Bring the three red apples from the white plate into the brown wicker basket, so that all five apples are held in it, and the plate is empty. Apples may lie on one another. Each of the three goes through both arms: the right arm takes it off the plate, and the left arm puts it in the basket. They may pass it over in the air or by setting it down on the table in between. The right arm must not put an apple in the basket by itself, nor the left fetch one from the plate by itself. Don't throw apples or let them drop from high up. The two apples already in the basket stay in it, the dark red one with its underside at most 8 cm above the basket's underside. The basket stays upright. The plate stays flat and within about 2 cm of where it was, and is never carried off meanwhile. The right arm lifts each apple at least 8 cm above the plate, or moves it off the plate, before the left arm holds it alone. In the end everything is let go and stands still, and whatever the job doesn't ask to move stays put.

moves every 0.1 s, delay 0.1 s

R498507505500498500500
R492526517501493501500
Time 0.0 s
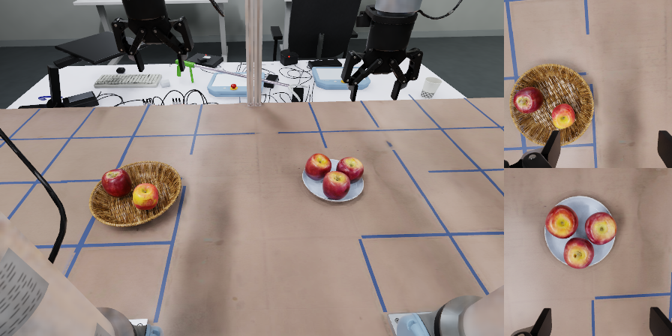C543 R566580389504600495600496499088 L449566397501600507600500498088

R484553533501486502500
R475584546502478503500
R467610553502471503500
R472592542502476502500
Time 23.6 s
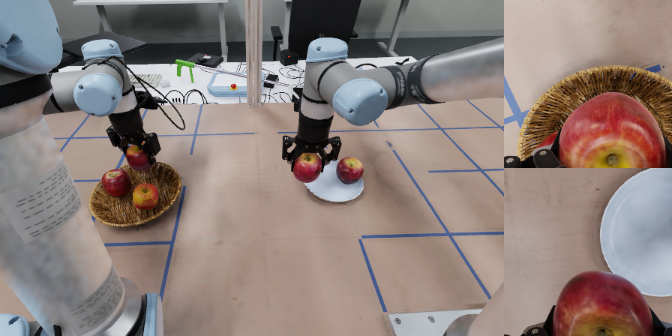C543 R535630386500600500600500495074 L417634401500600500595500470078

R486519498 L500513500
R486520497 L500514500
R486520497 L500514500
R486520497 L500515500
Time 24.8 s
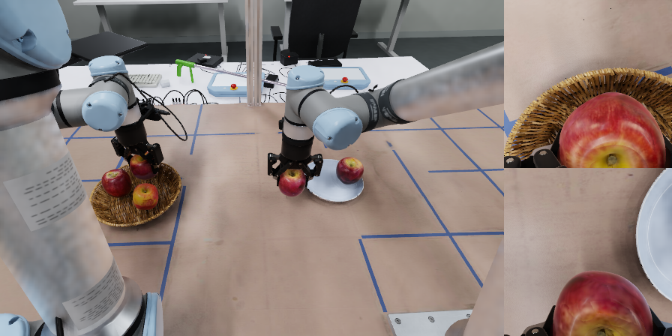C543 R526644385500600500600500495074 L417643401500600500595500470078

R498522498 L500515500
R499520498 L500515500
R500516498 L500513499
R500512498 L500511499
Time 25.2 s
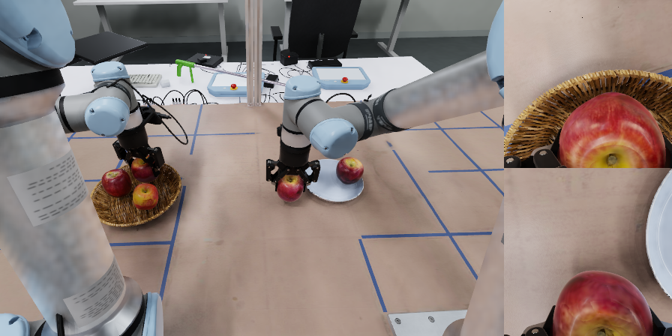C543 R526649385500600500600500495074 L417646401500600500595500470078

R500508499500500500514 L500507499500500500514
R500505499500500500514 L500505500500500500511
R500503499500500500514 L500503500500500500511
R501502499500500500514 L500502500500500500511
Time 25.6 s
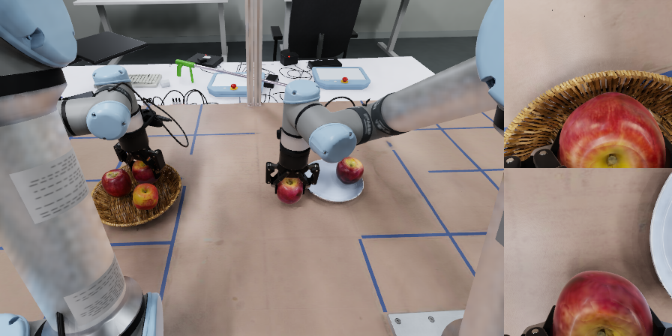C543 R526650385500600500600500495074 L417648401500600500595500470078

R501497498500500500514 L500497500500500500509
R501493498 L500492499
R502478499 L501478499500498500500
R503465500 L503465499500496500500
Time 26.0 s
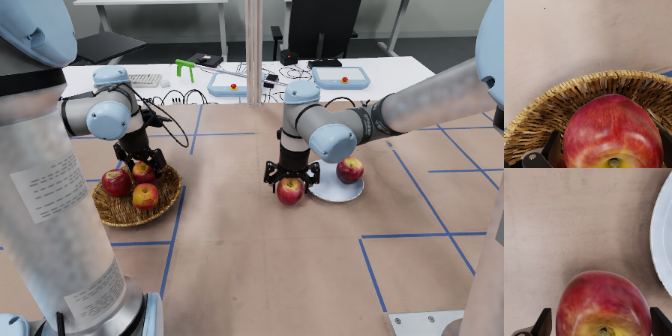C543 R526650385500600500600500495088 L417647400500600500595500470088

R518453507 L520453497500494500500
R532445514 L538446495500493500500
R547443519 L557444492500492500500
R556443523 L569444489500492500500
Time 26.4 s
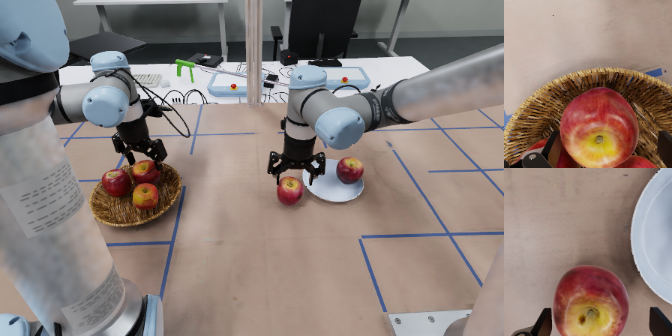C543 R531639386500600500600500495088 L422636400500600500597500474088

R546457519 L556458491500494500500
R549458519 L560458490500494500500
R551458520 L563458489500493500500
R557454522 L570455488500493500500
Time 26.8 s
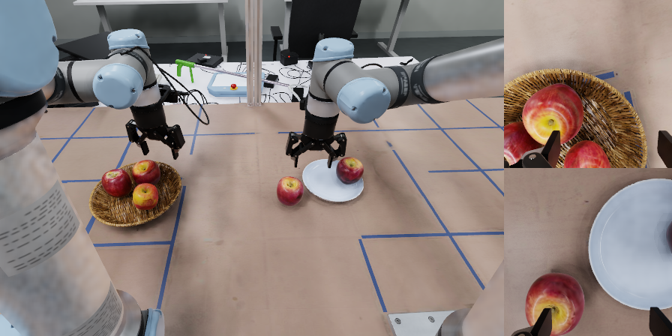C543 R541630391500600500600500495088 L435627398500600500598500479088

R562450524 L576451487500492500500
R548460519 L560461490500494500500
R550459519 L561460490500494500500
R552458520 L564459489500494500500
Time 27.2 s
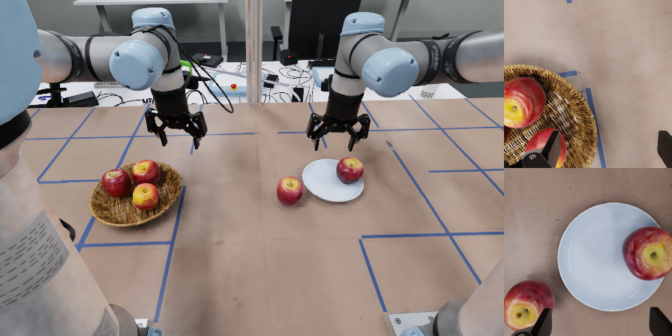C543 R556619397500600500600500495088 L453615395500600499599500486088

R553457521 L565458489500493500500
R554457521 L566458489500492500500
R546463518 L556464490500493500500
R537469514 L546470492500494500500
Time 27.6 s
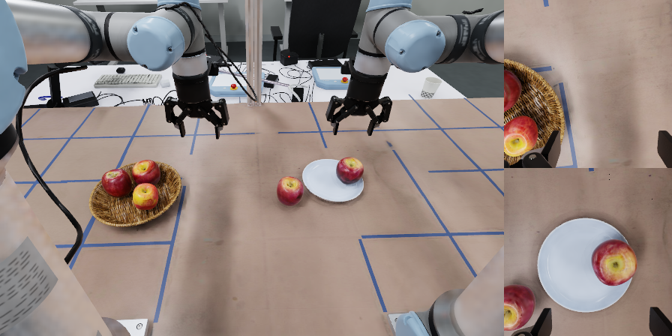C543 R567610401500600500600500495088 L467607393500600499600500491088

R525478509 L531480494500496500500
R515486506 L519488496
R508491503 L511493498
R504494502 L506496499
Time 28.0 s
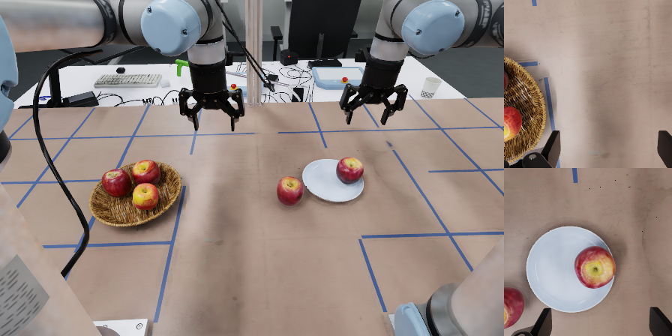C543 R574605404500600500600500495088 L476601392500600500600500495088

R502496501 L503498499
R501496501 L502499499
R501497501
R501498500
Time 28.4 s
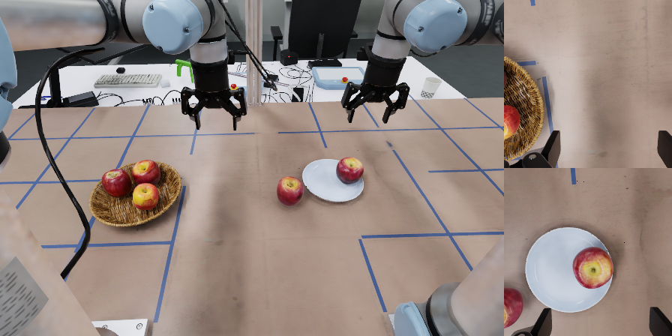C543 R574604404500600500600500495088 L476601392500600500600500495088

hold
hold
hold
hold
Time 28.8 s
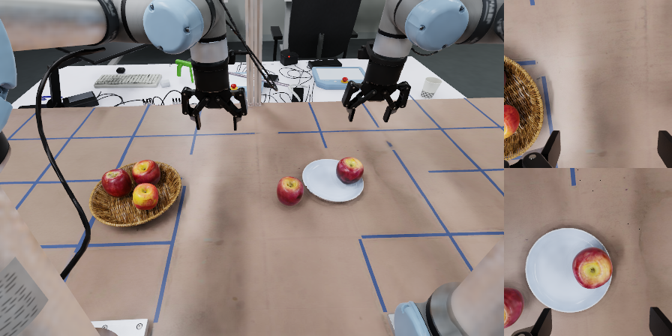C543 R575603404500600500600500495088 L477601392500600500600500495088

hold
L506504501500499500500
L523515502500496500500
L549531503500492500500
L577549501500488500500
L601566495500484500500
L584555493501487500500
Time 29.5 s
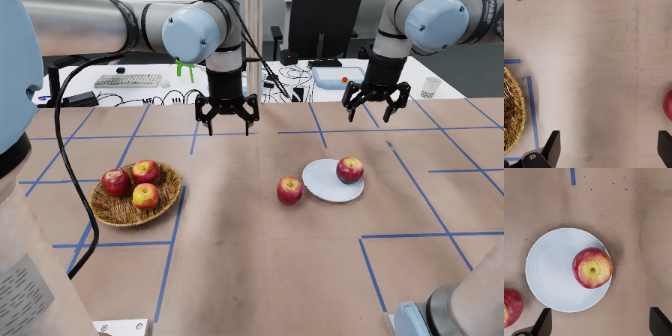C543 R575604404500600500600500495088 L489609392500600499600500502088

L593563485501486500500
L593565478501486500500
L591565474500486500500
L576555475500488500500
